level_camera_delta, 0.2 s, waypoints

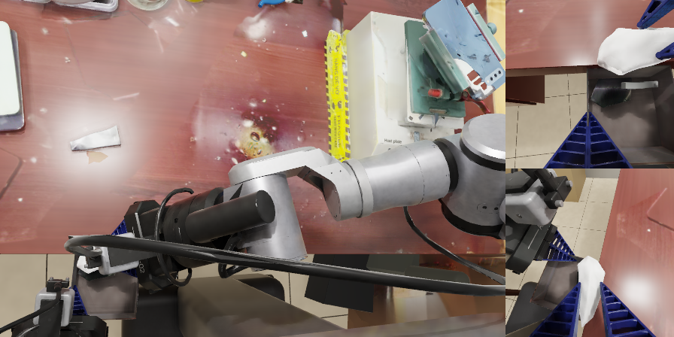R -27 663 -35, -67 70 -23, -25 7 96, 27. L -82 736 -94, 3 78 63, 100 0 -5, 2. Camera 710, 28 95 15, 96 -28 0

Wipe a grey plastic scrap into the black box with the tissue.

R500496501501500500490 L500500500500500500498
